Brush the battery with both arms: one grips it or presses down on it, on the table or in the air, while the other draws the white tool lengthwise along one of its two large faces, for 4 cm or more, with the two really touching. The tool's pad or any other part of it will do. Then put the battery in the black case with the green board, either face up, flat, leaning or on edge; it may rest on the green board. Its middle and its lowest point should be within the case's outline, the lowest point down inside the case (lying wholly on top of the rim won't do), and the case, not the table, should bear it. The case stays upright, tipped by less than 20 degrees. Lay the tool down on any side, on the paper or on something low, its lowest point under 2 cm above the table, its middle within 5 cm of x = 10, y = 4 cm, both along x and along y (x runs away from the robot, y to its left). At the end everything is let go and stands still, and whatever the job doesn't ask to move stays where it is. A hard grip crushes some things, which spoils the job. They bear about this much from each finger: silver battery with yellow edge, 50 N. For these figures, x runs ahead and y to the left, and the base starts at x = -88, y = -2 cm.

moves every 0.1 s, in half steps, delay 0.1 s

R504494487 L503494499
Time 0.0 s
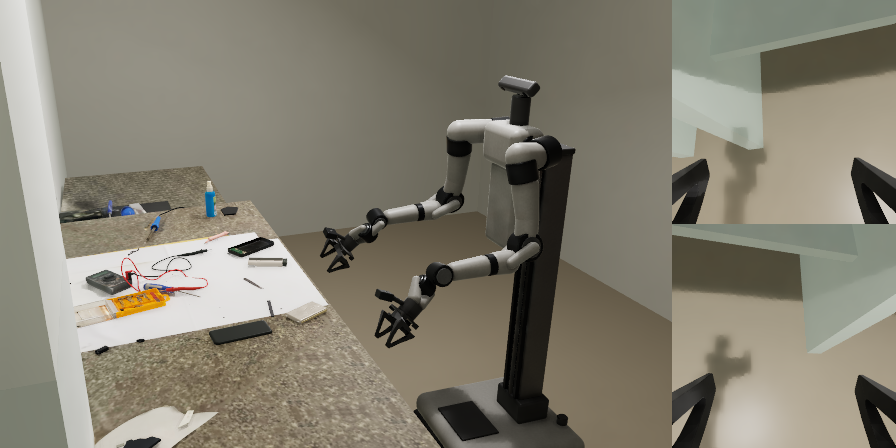C520 R489732784426567493471477593089e604677806 L532731645433566466473521594090e640676690

R512488476501496498500 L510492495
R522466442499492497500 L516478495504502501494
R533454420497490497500 L525470495506504500494
R541448402495490494500 L532466491504504499493
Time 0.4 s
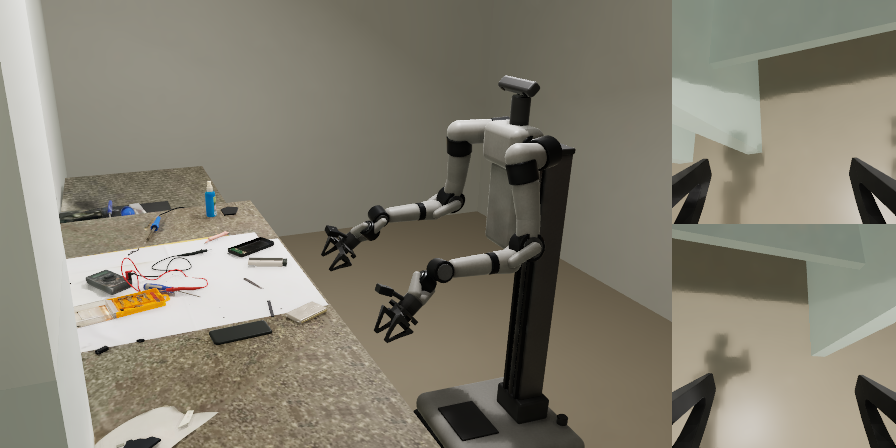C520 R492727776427567490467478592089e605677805 L531726645431565468475520595085e642676689

R545446397495490494500e516512463 L533464489504504499500
R544442392493488496500e514512456 L532462491506504500495
R544442392494488494500 L532462491507504498500
R545446390496486492500 L532462491505504497495
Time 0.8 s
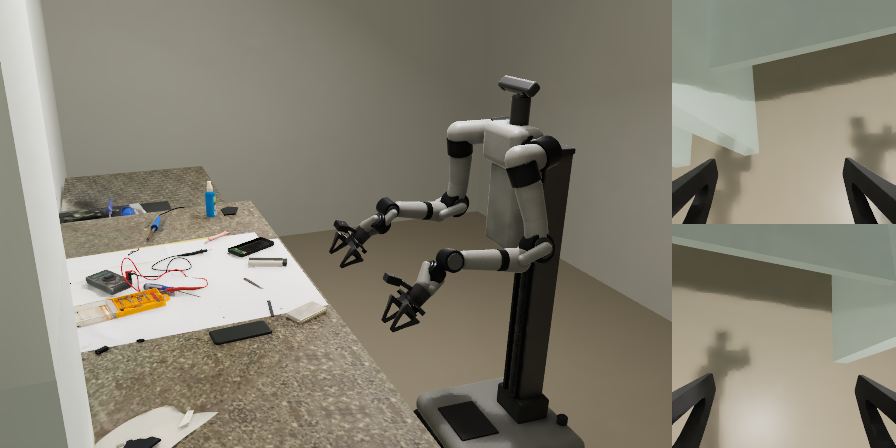C520 R501716755430569481459482589089e607679799 L536717644429565473479517596078e648676685

R541442391497488497500 L532462491506506500500
R536436394496490499495e496498438 L532462491506506500495
R536438392495488496495e497494430 L535464490504504499500
R540448385494486494500 L533462496506506500495
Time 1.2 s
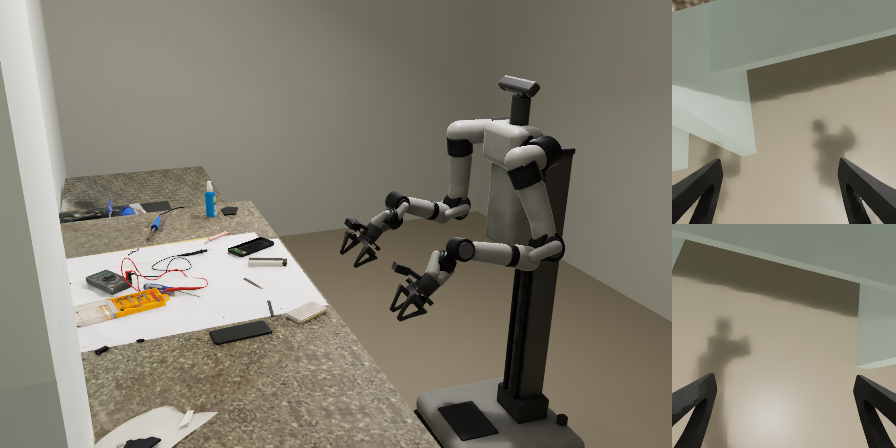C520 R510706733435571474450486585086e607679789 L540707642427565478483514598072e654675682

R541452383493486496500 L535462494506506500500
R540456385495488496500 L537464491506508500495
R544466386498488493500 L538466493506508500500
R543470384498488493500e506474416 L543470490507508498500
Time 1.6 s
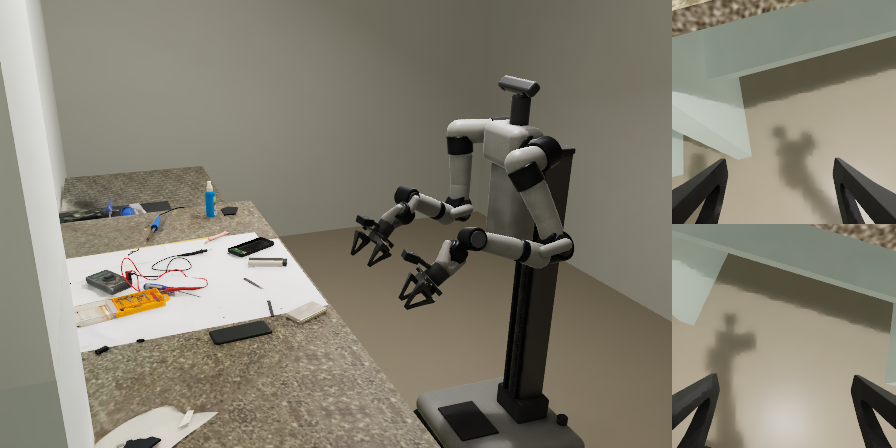C520 R520697708441572464441492580084e606676776 L546698641425564485489510599065e659673678

R541468383495488494500e511470413 L542472494509510499500
R548470375492486493500 L545474491508510500494
R554482376495486490500 L547476492508510500494
R546482389498488493500 L546482494509512499494
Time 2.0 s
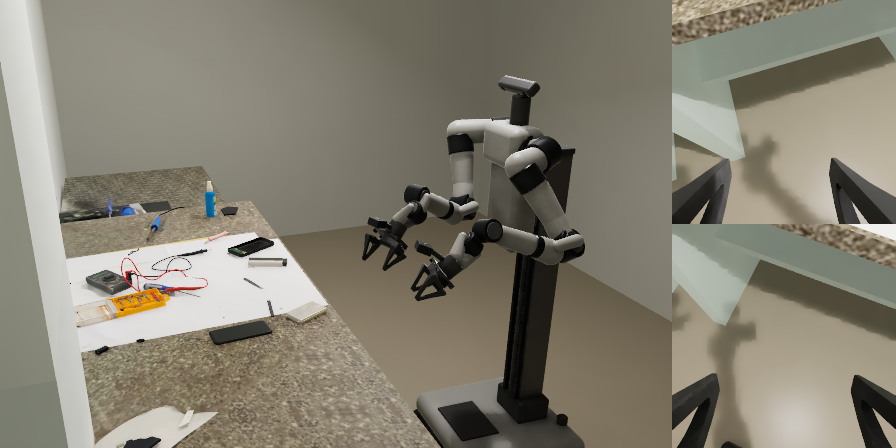C520 R529690684447573456433496574084e607670761 L553690639423564494496505600060e666670676

R537474394495490494500 L544482495509512499500
R526480424497492497500 L533488496506508500495
R517486453 L521494498
R506496481e508488482 L512500502
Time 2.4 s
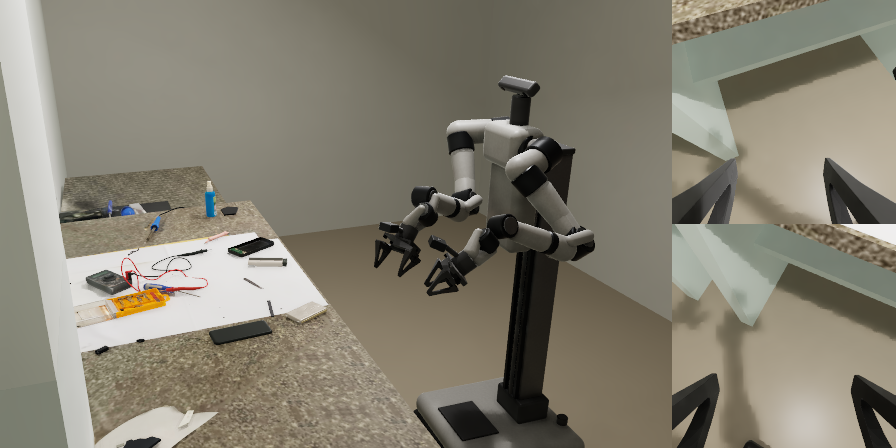C520 R536687666453573451428500570084e606663750 L560686636423564501502501600053e671668674

R502502494 L507502504
R503504497 L506502502
R505504497 L506502502
R503502497 L506502502
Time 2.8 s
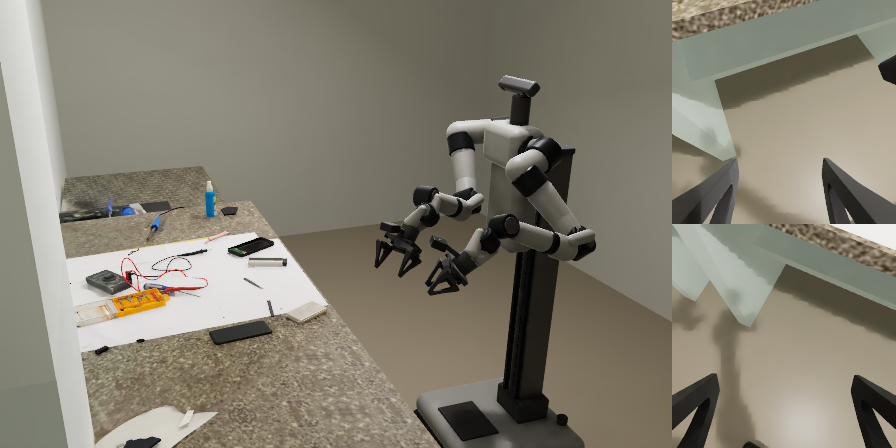C520 R536686665452573452429499570084e607662749 L561686637423564502503501600052e672668674

R503504499 L506502502
L502502501
hold
hold
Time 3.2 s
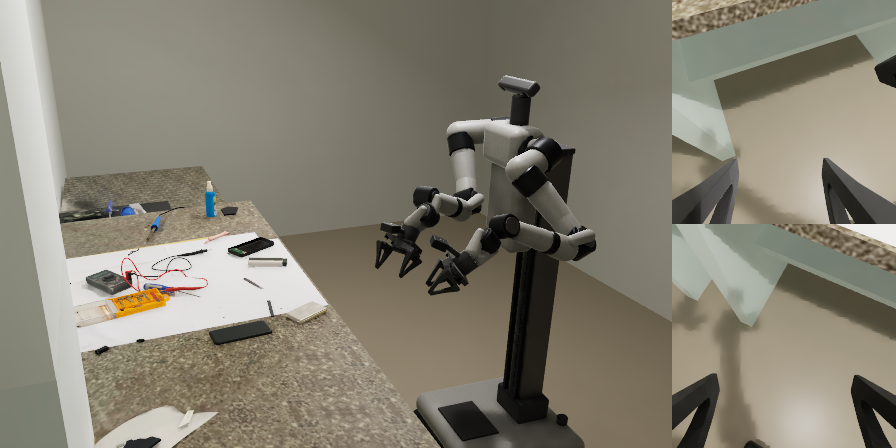C520 R536687664453574452428500570084e607662748 L561686637423564502503500600052e672668675

B505501501
B510503501
B514504500
B517505500
B518505500
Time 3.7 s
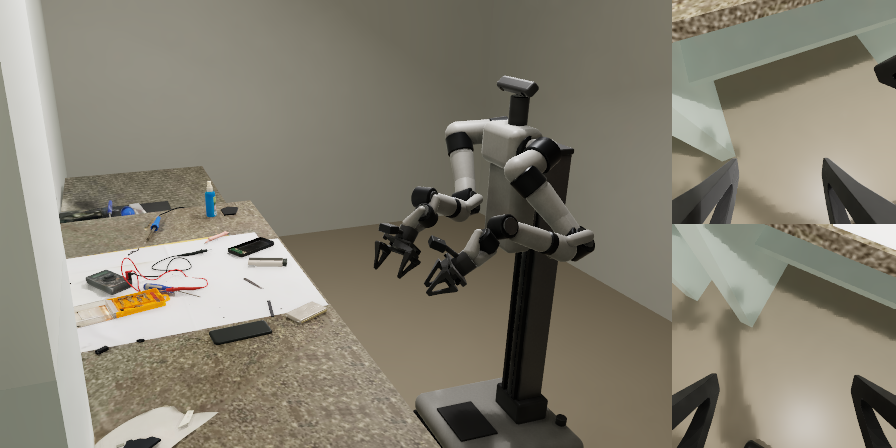C520 R535687663453574452428500570084e606662747 L559686636423564502503500600052e670668674

B519505500
B519505500
B519506500
B518506500
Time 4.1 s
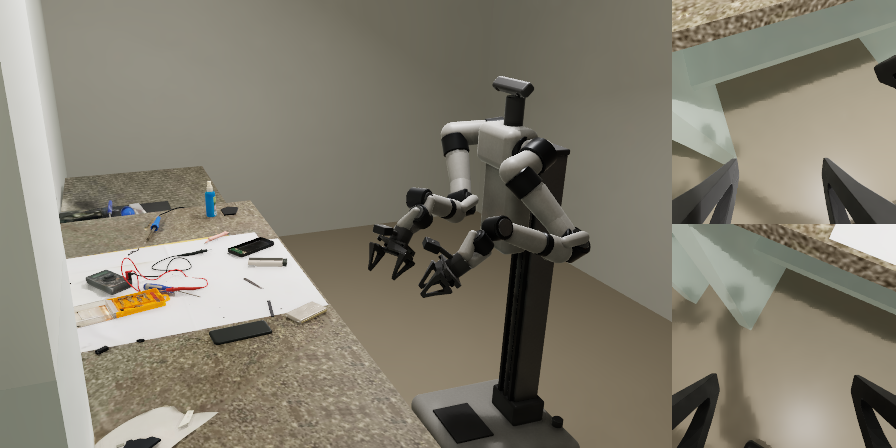C520 R531687661453574452428500570084e602662745 L555686634423564502503500600052e666668671

B518506500
B518505500
B518505500
B519505500
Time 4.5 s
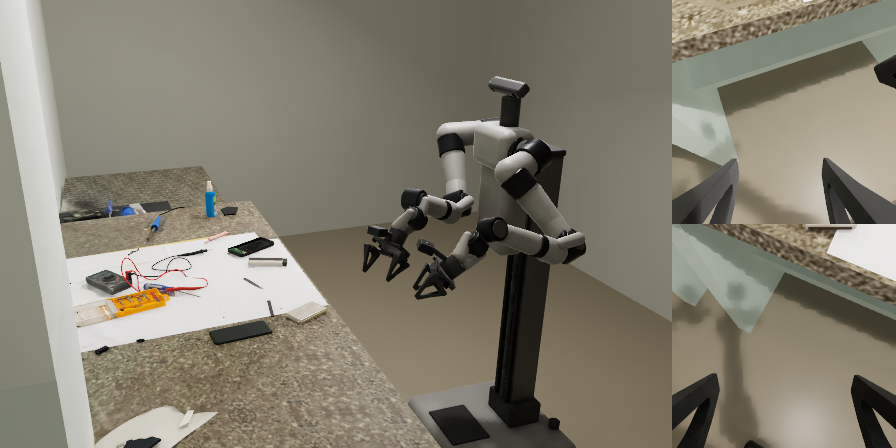C520 R527687658453574452428500570084e597662742 L551686631423564502503500600052e662668668

B519506500
B519506500
B518506500
B518506500
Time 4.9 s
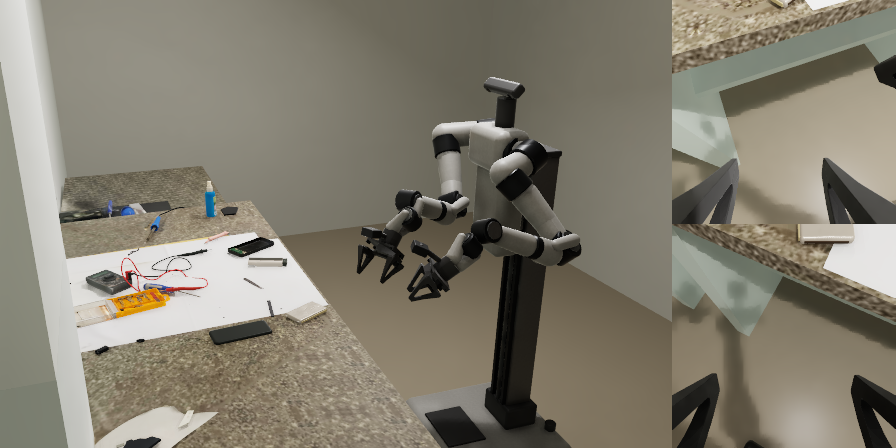C520 R522687656453574452428500570084e593662740 L547686628423564502503500600052e658668666

B518505500
B518505500
B518505500
B518505500
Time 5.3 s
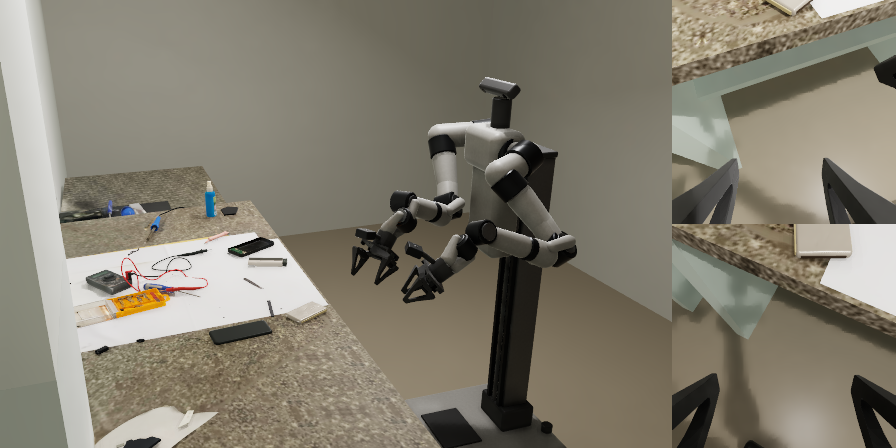C520 R518687653453574452428500570084e589662737 L543686626423564502503500600052e654668663

B518506501
B519506501
B519506500
B519506500
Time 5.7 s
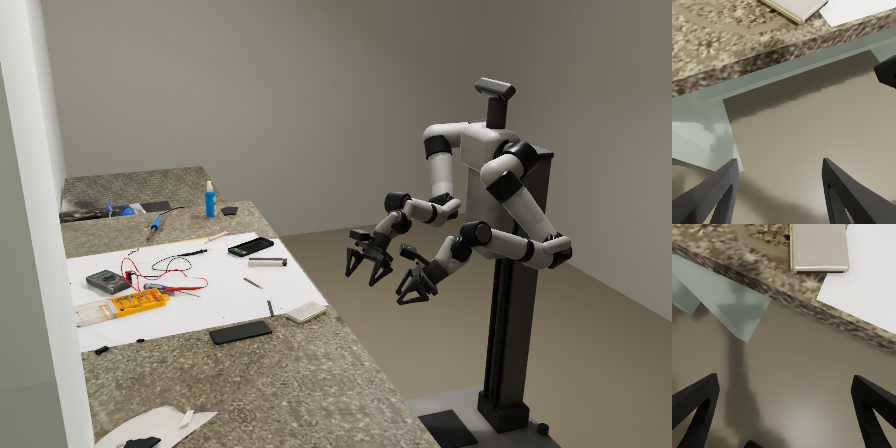C520 R514687650453574452428500570084e585662735 L539686623423564502503500600052e650668661

B519505500
B518505500
B518505500
B518505500
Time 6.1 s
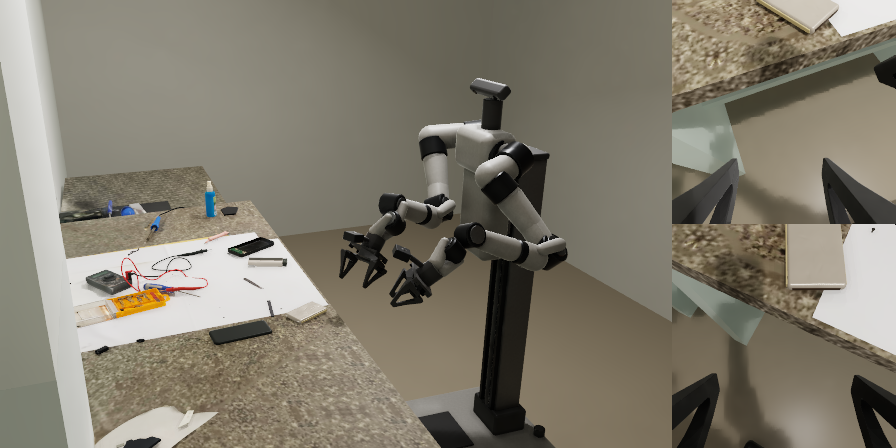C520 R510687648453574452428500570084e581662732 L535686621423564502503500600052e646668658

B518506500
B518506500
B518506500
B518505500
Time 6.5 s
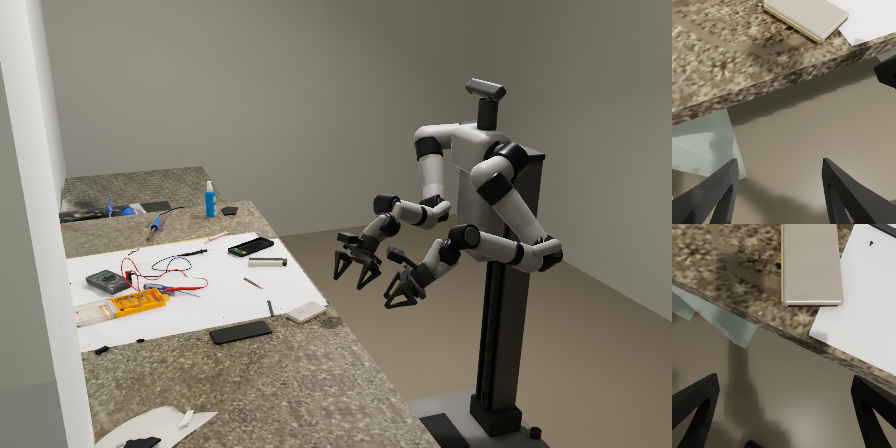C520 R506687645453574452428500570084e577662729 L531686618423564502503500600052e642668656

B519505500
B519505500
B519506500
B518506500
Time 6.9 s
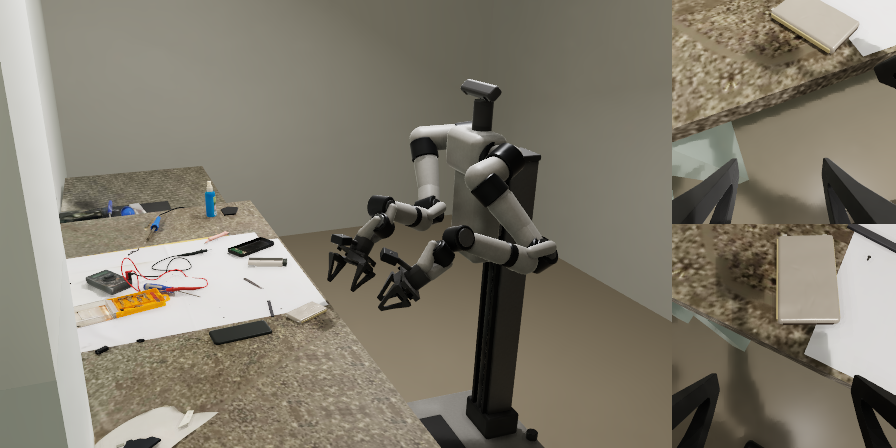C520 R502687643453574452428500570084e573662727 L526686616423564502503500600052e637668653

B518506500
B518505500
B518505500
B519505500
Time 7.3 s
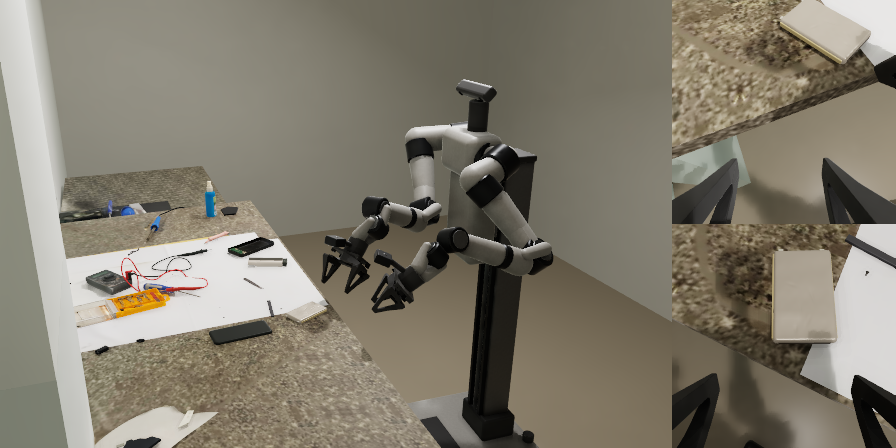C520 R498687640453574452428500570084e569662724 L522686613423564502503500600052e633668650

B519506500
B519506500
B518506500
B518506500
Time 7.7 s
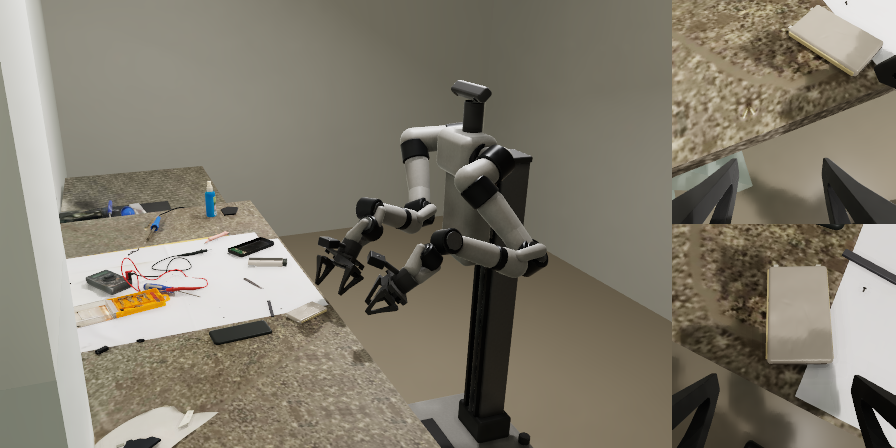C520 R493687637453574452428500570084e564662721 L518686610423564502503500600052e629668648

B518505500
B518505500
B518505500
B514504500
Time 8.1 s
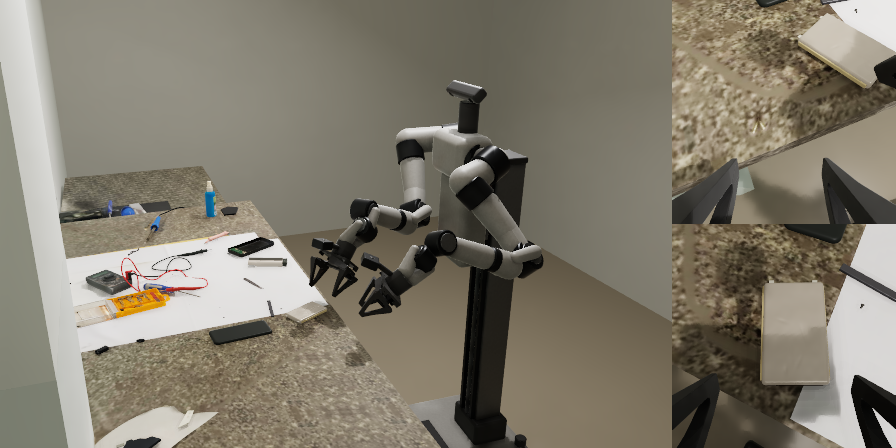C520 R489687635453574452428500570084e560662719 L514686608423564502503500600052e625668645

B509503500
hold
hold
hold
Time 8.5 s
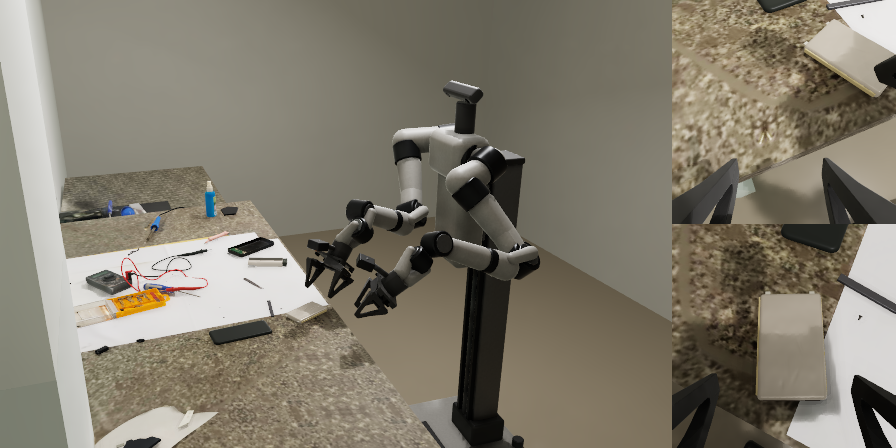C520 R487687633453574452428500570084e558662718 L512686606423564502503500600052e623668644

hold
R494508500500498500500
R488516498498496499500
R487542500
R490562505
R500562506
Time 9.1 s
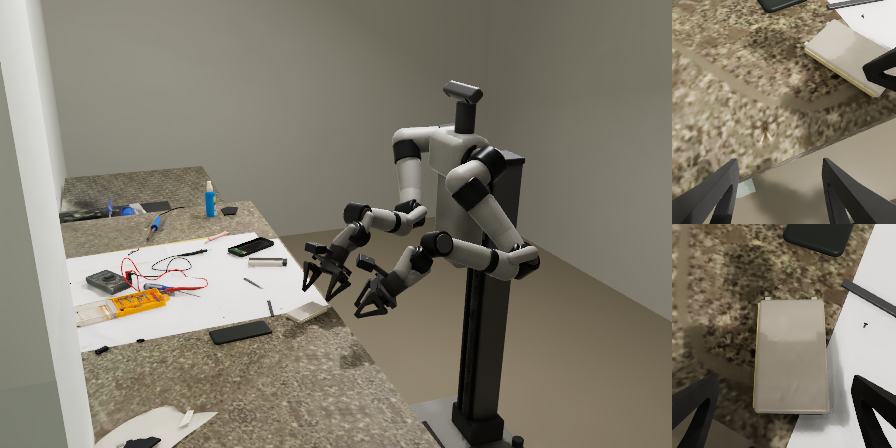C520 R485690632453573449427501569084e557662718 L512686606423564502503500600052e623668644

R502546507
R499528502
R501526504
R503522505503498499491 Le506492494
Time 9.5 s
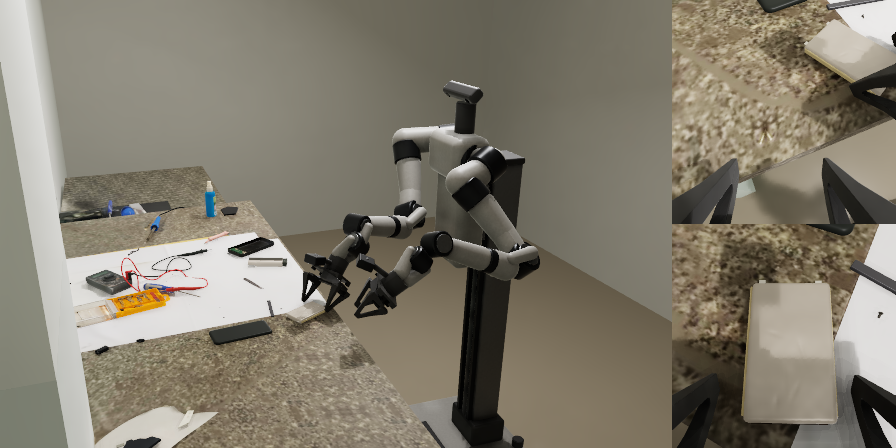C520 R485697632453573450427501568084e557663719 L512686606423564502503500600052e623668644

R501514504503498499491 Le506492494
R499510504503500499482
R500508506502500501482 L503502497
R501506503500500500482
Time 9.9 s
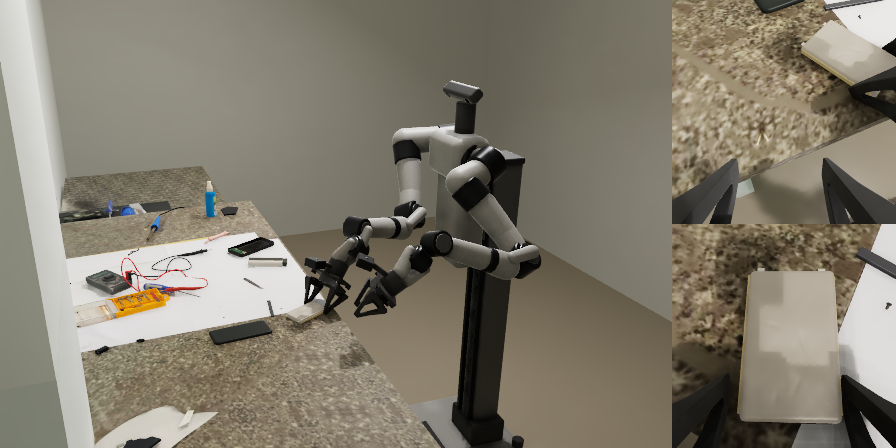C520 R485699633454573450427501568065e557663720 L512686607423564503503500600052e623667643

R501506504501500498484
R499504504500500500491
R501504503502500501491
R501490503502500501491
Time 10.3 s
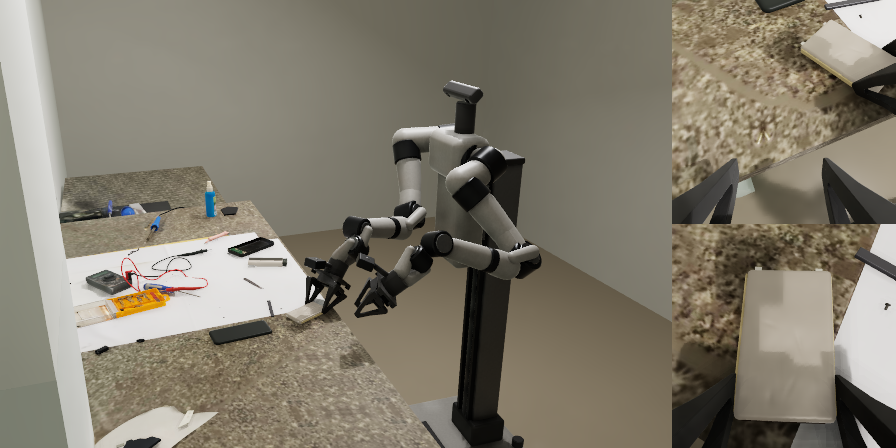C520 R485699633454573450427500568060e557664720 L512686607423564502503500600052e623667643

R499470502
R489454528501496498490 L491498514
R477434547500492500490 L485498527
R454440580496486505490 L466496561
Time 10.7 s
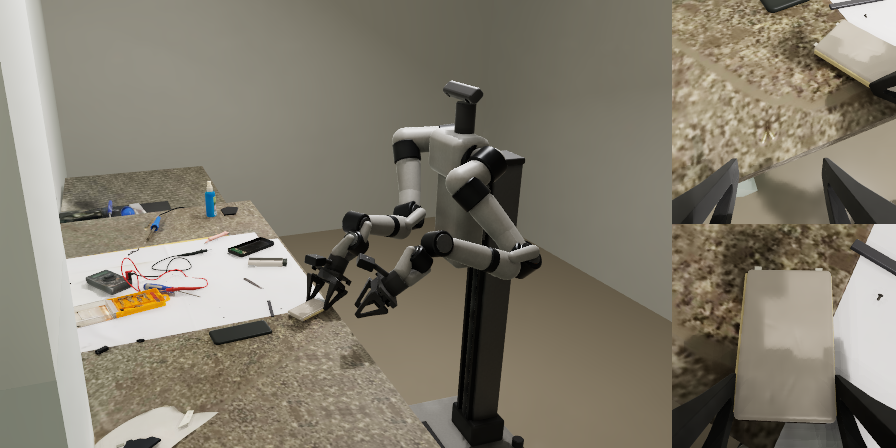C520 R485696637457576451425501566060e555665723 L512686606423564501502501600052e623667643

R444462602497482503490 L448492591
R439490623503482503490 L435484603
R440496626503482503490 L433482602e442516511
R443486618501480504490 L430480606e435516513
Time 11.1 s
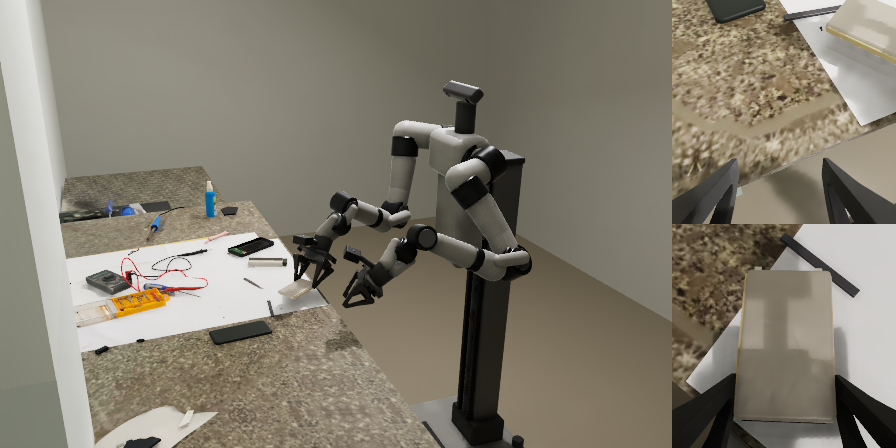C520 R476691656464575444417502556060e546668741 L503687624424565501502500600052e616671646

R440484619501480504490 L431478608
R441486618501478504490 L431478610
R441488618501478504490 L430476606
R443488618501480504490 L430478606501500504500
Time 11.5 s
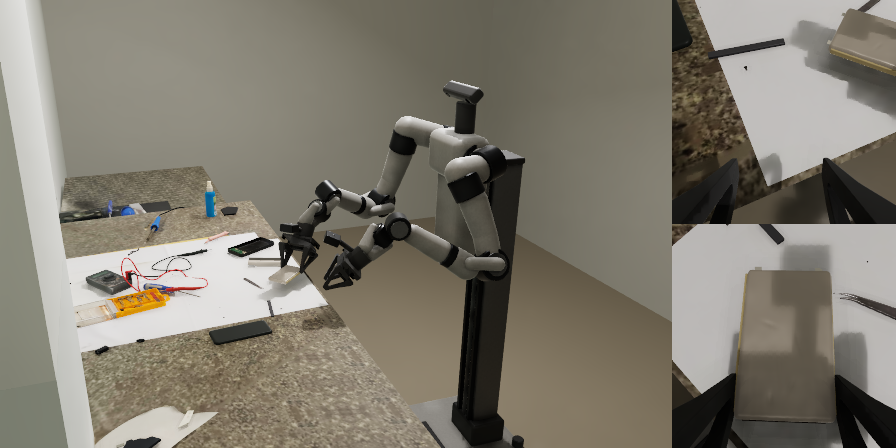C520 R465691680473575440410502543060e537665765 L490685647424565502503500600052e603674651

R443488616499480504490 L431484604
R446490615499478504490 L432484606
R445492617501478503490e488446582 L430482608
R444498621502480501490e488446570 L430480608
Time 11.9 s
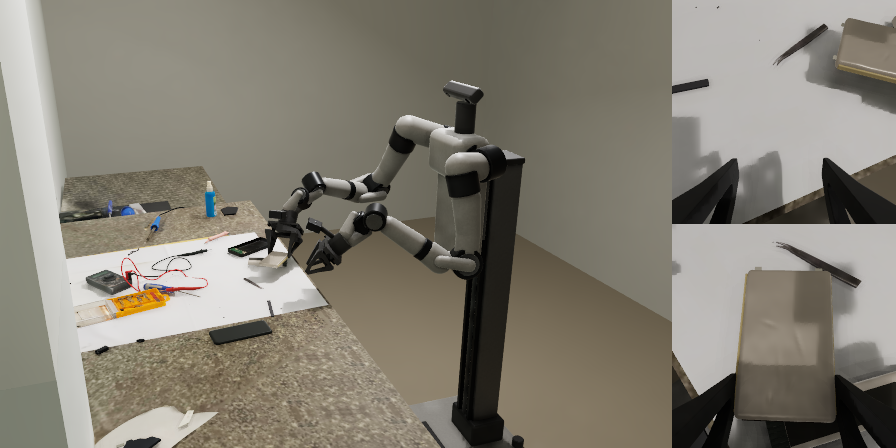C520 R455689703482574435404501528060e534657784 L477684669423564502502500600052e588676663

R442494620501482503490 L430480612e426494592
R443492618499482502490 L430482612e433488598
R447492613499480502490 L430482618
R448492609499480502490 L435490611
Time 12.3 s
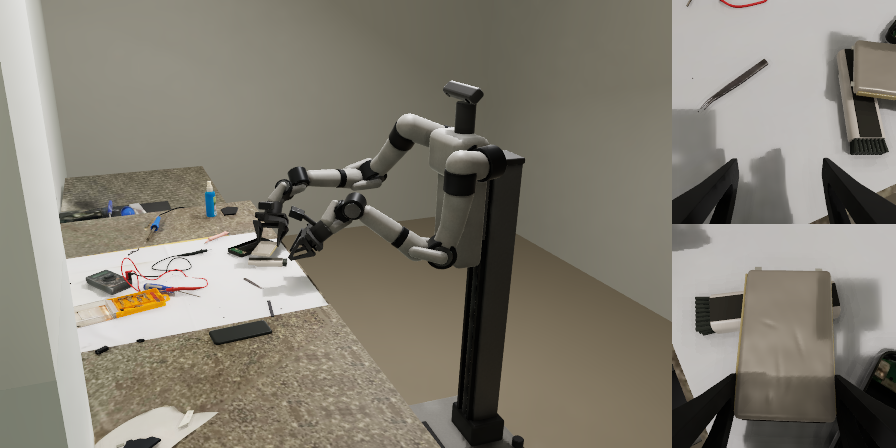C520 R444690728491574433401501514060e532648794 L464683691424564501502500600052e575675679

R448488601499482502490 L439490598
R461486567499488502490 L458498564e472482560
R472484533497492503490 L479508533e493494546
R489486494497492503490 L493508515
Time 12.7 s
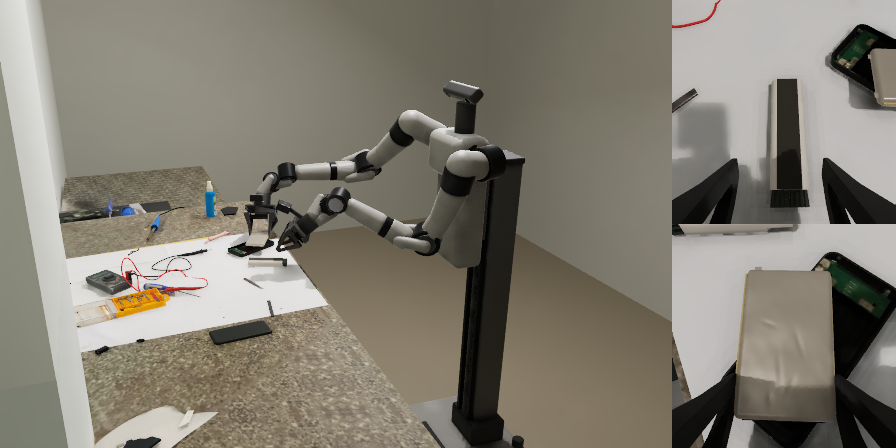C520 R436691750497575434400501506060e528641794 L455684707423564502503501600052e567671691

R495488484 L499504508
R496492486 L499500504
R497494489 L499498504
R498492487 L499496504
